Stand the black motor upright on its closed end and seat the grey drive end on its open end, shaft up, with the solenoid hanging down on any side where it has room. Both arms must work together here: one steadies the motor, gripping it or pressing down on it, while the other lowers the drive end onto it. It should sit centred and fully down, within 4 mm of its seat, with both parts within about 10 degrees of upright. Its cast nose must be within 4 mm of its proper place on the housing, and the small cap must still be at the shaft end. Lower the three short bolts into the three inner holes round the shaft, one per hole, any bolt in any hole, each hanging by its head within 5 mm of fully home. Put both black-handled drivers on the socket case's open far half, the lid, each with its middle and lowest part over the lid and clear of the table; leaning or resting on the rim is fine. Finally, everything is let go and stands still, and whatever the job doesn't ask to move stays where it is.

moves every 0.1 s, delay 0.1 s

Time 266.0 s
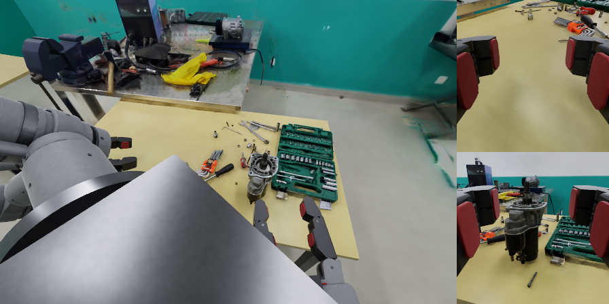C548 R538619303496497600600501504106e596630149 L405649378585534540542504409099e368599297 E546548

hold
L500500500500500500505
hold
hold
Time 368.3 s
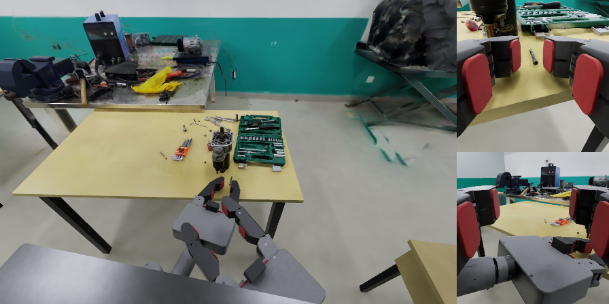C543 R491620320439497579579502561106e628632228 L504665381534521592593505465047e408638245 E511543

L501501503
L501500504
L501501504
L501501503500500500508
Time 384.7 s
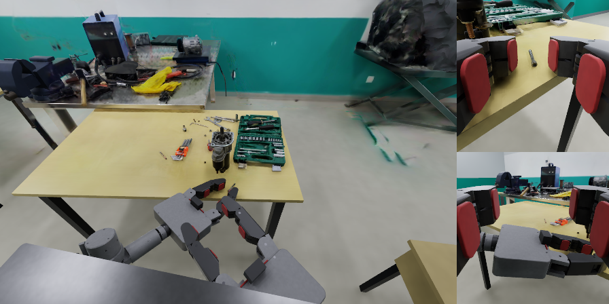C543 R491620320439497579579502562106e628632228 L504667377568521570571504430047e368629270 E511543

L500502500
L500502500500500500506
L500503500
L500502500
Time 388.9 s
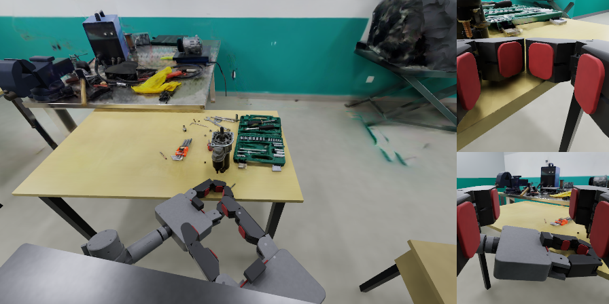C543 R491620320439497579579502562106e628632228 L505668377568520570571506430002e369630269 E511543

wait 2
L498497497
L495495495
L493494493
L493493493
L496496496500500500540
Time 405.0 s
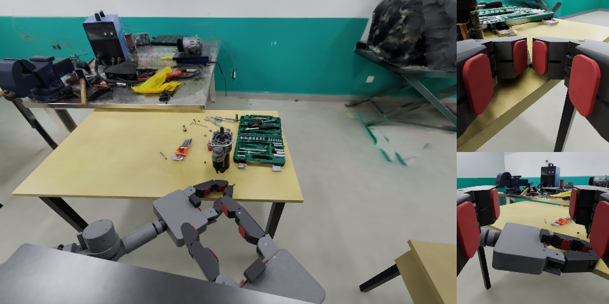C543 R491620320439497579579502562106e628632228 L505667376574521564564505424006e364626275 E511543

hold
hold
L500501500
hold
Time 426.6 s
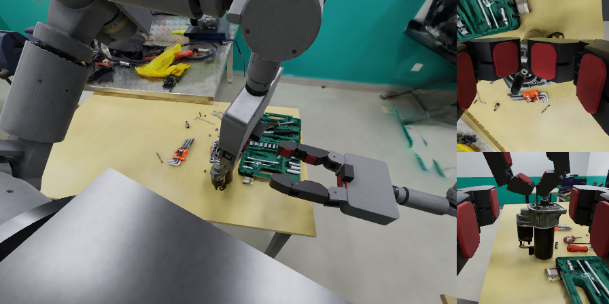C550 R537613336405498531531502595106e633579246 L505617345489597523449514415002e451507330 E529550

Re495502502 L500503500
Re495503502 L500502500
Re495503502 L500503500
Re495502502 L500503500
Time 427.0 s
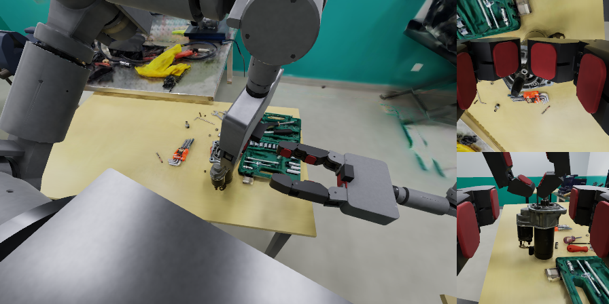C550 R537613336405498531531502595106e633579246 L506618345489597523449514415002e452507330 E529550

Re495502502
Re495503502
Re495503502
Re495502502
Re495502503
Re495502502
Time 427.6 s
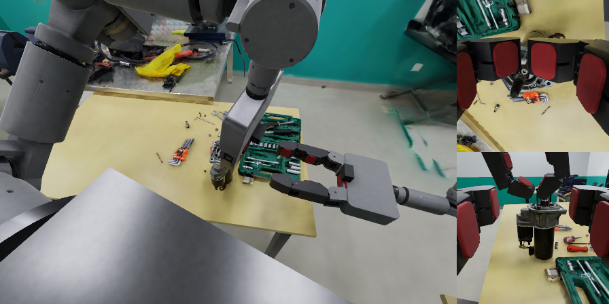C550 R537613336405498531531502595106e633579246 L506618345489597523449514415002e452507330 E529550

Re495503502
Re495503502
Re495502502
Re495502502
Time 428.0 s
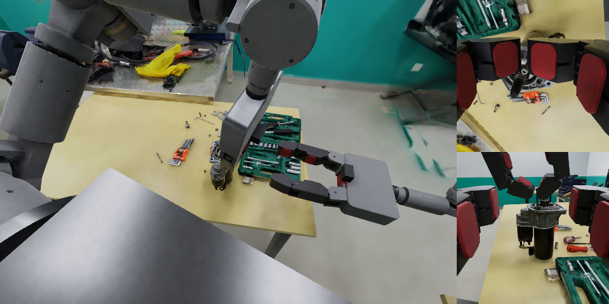C550 R537613336405498531531502595106e633579246 L506618345489597523449514415002e452507330 E529550

Re495503502
Re495503502
Re495502502
Re495503502 L500501500
Re495503502 L500503500
Re495503502 L500502500
Re495503502 L500502500
Re495502502 L500503501
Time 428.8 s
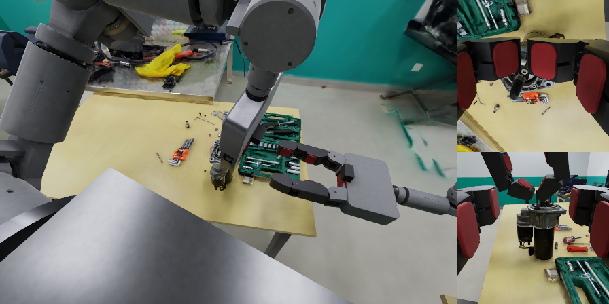C550 R537613336405498531531502595106e633579246 L506619345489597523449514415002e452507330 E529550

Re495502502 L500503500
Re495503502 L500503500
Re495503502 L500503500
Re495502502 L500502500
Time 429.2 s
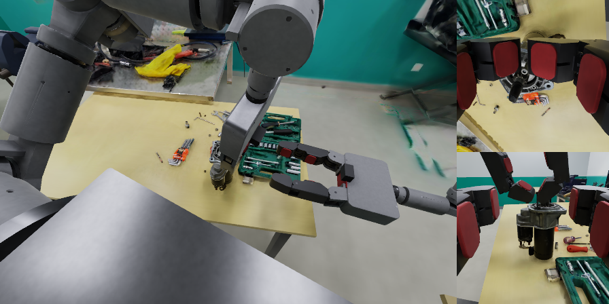C550 R537613336405498531531502595106e633579246 L506620345489597523448514415002e452508330 E529550

Re495502502 L500503500
Re495503502 L500504500
Re495503502 L500502500
Re495502502 L500502500
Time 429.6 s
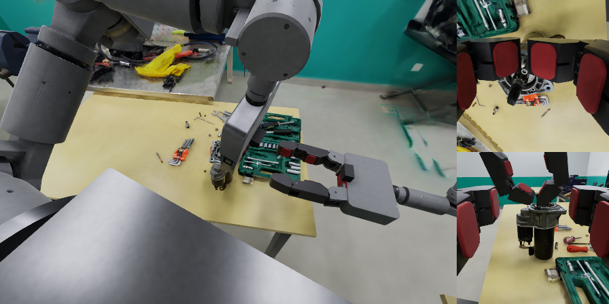C550 R537613336405498531531502595106e633579246 L506622345489597523448514415002e452508331 E529550

Re495502503 L500504500
Re495503502 L500503500
Re495503502 L500502500
Re495502502 L500503500
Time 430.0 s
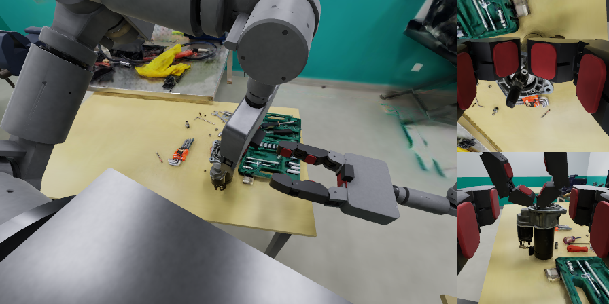C550 R537613336405497531531502595106e633579246 L506623345489597523448514415002e452509331 E529550

Re495502502 L500503500
Re495503502 L500503500
Re495503502 L500503500
Re495502502 L500502500
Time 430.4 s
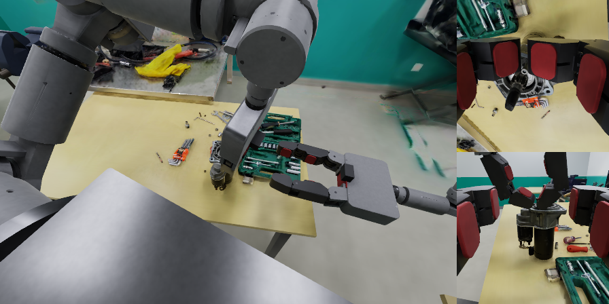C550 R537613336405498531531502595106e633579246 L506624345489597523449514415002e452509331 E529550

Re495502502
Re495503502
Re495503502
Re495502503
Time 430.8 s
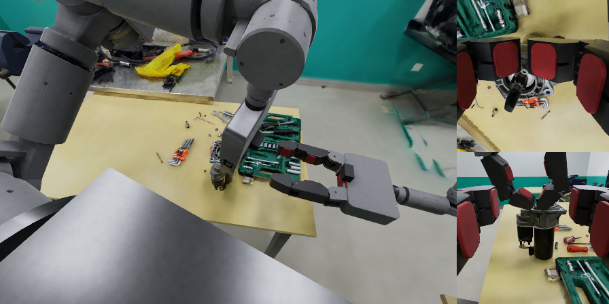C550 R537613336405498531531502595106e633579246 L506624345489597523449514415002e452509331 E529550

Re495502503
Re495503502
Re495503502
Re495502502
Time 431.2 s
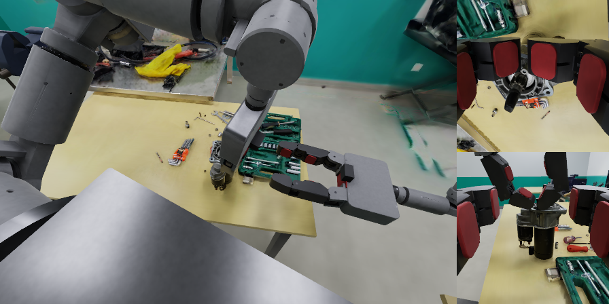C550 R537613336405498531531502595106e633579246 L506624345489597523449514415002e452509331 E529550

Re495502502
Re495503502
Re495503502
Re495502502
Re495502502
Re495503502
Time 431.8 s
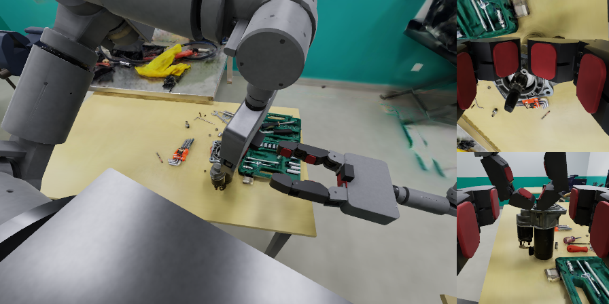C550 R537613336405498531531502595106e633579246 L506624345489597523449514415002e452509331 E529550

Re495503502
Re495502502
Re495502502
Re495503502
Re495503502
Re495502502
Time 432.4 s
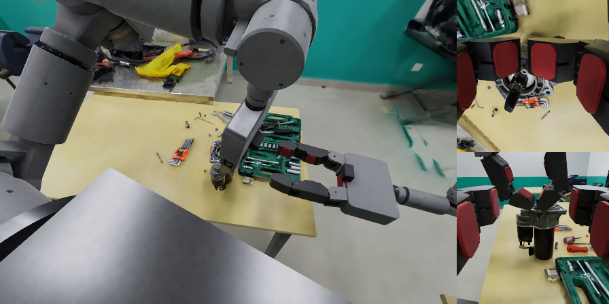C550 R537613336405498531531502595106e633579246 L506624345489597523449514415002e452509331 E529550

Re495502502
Re495503502
Re495503502
Re495502503
Re495503502 L500495500501500500540
Re495503502 L500491500501500500540
Re495503502 L502482498500500500540
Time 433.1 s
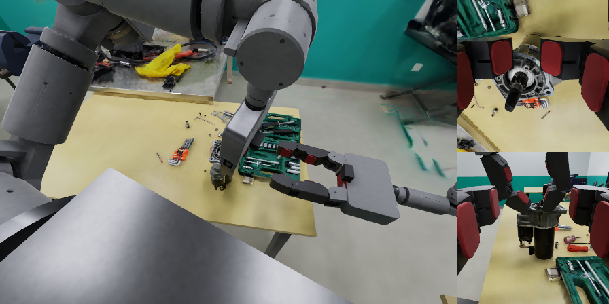C550 R537613336405498531531502595106e633579246 L506624345489597524449515415030e452509331 E529550

Re495503502 L503473495500500501540
Re495503502 L503470494500500501540
Re495502502 L503471493500500500529
Re495502502 L502483496500500500516
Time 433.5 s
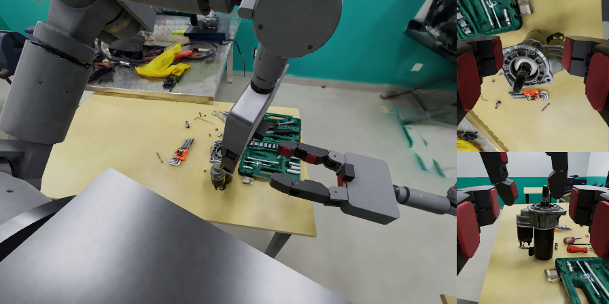C550 R537613336405498531531502595106e633579246 L507613344488596524449515415097e453506327 E529550

Re495503502 L500496499
Re495503502
Re495502502
Re495502503
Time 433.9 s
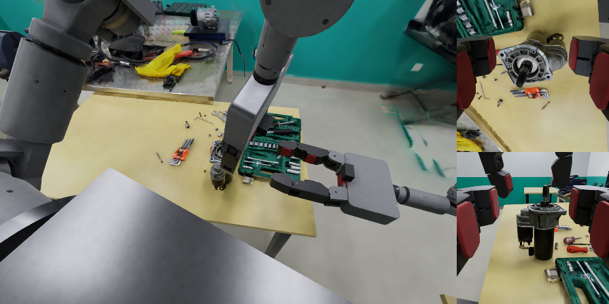C550 R537613336405498531531502595106e633579246 L508609343489596524449515415106e454504325 E529550

Re495503502 L498489495
Re495503502 L497478491
Re495502502 L488479491
Re495502502 L481483491
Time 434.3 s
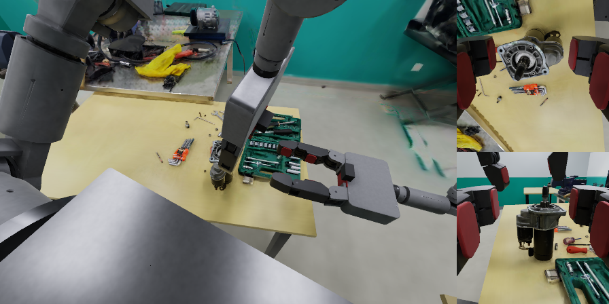C550 R537613336405497531531502595106e633579246 L506604341488596524449515415106e453502324 E529550

Re495503502 L482489494
Re495503502 L486495496
Re495502502 L488497497
Re495502502 L490497497
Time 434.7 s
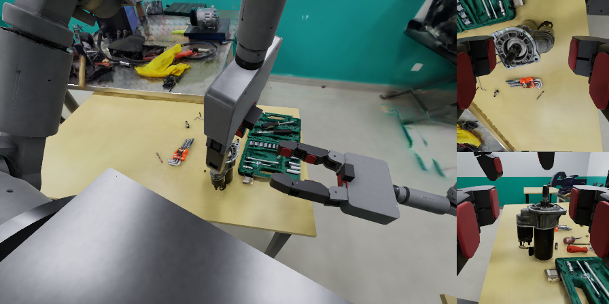C550 R537613336405498531531502595106e633579246 L499600338488596524449515415106e447499324 E529550

Re495502502 L491497498
Re495503502 L491497498
Re495503502 L493498498
Re495502503 L494498498
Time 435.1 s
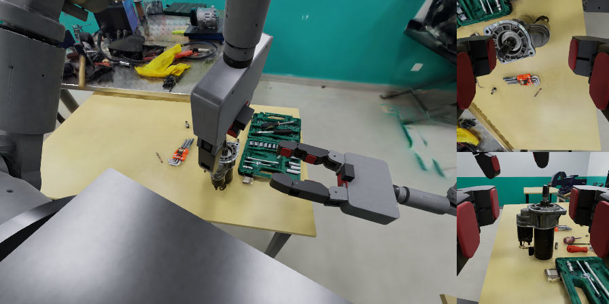C550 R537613336405498531531502595106e633579246 L495599337488596524449515415106e443497325 E529550

Re495502503 L494498498
Re495503502 L494498499
Re495503502 L495498499
Re495502502 L495499499
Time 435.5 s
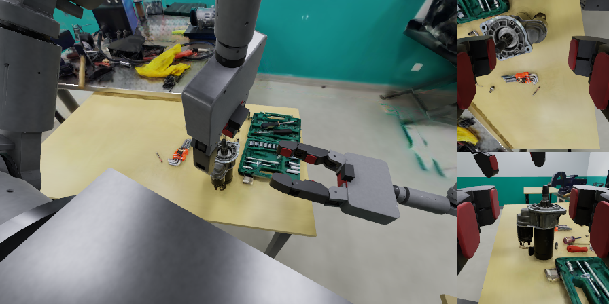C550 R537613336405497531531502595106e633579246 L493599337488596524449515415106e441497326 E529550

Re495502502 L495499499
Re495503502 L496499499
Re495503502 L497499499
Re495502503 L497499499
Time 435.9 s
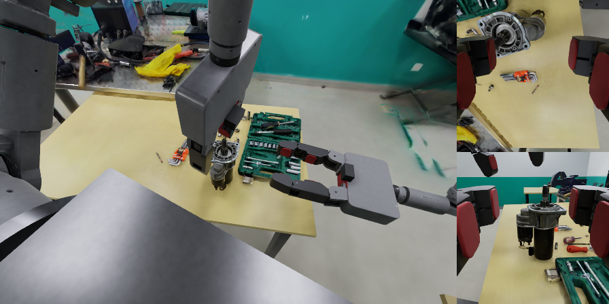C550 R537613336405498531531502595106e633579246 L491598336488596524449515415106e439496326 E529550

Re495502503 L496499499
Re495503502 L496499499
Re495503502 L497499499
Re495502502 L497499499
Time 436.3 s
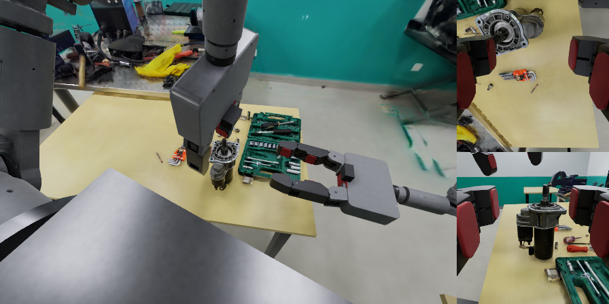C550 R537613336405498531531502595106e633579246 L490598336488596524449515415106e438496326 E529550

Re495502502 L496498499
Re495503502 L496499499
Re495503502 L496499499
Re495502502 L497499499
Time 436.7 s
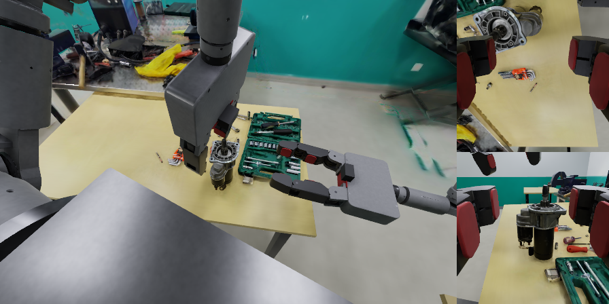C550 R537613336405498531531502595106e633579246 L488598335488596524449515415106e437495326 E529550

Re495502502
Re495503502
Re495503502
Re495502503
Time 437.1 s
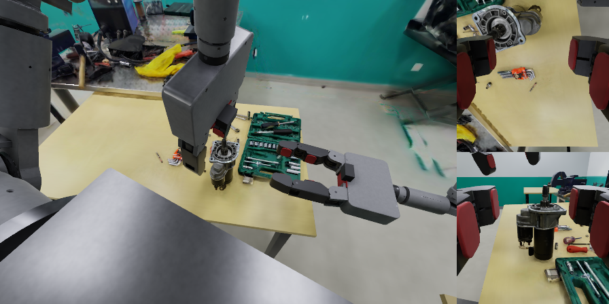C550 R537613336405498531531502595106e633579246 L488597335488596524449515415106e436495326 E529550

Re495502503
Re495503502
Re495503502
Re495502502
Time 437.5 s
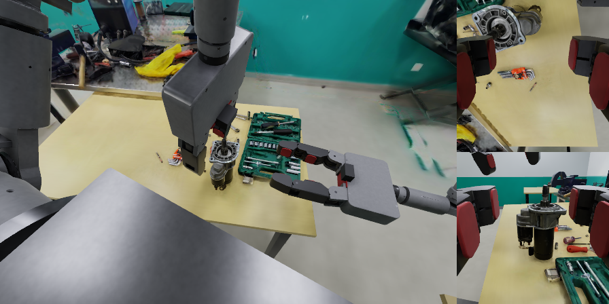C550 R537613336405497531531502595106e633579246 L487597335488596524449515415106e436495326 E529550

Re495502503
Re495503502
Re495503502
Re495502502
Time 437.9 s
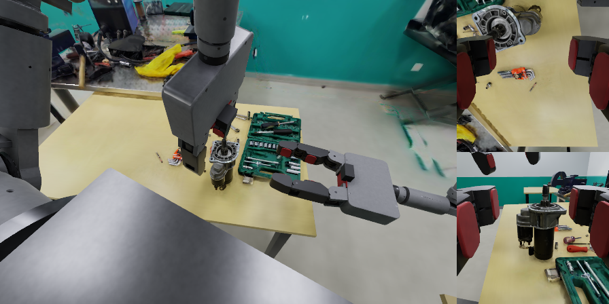C550 R537613336405498531531502595106e633579246 L487597335488596524449515415106e436495326 E529550

Re495502502
Re495503502
Re495503502
Re495502503
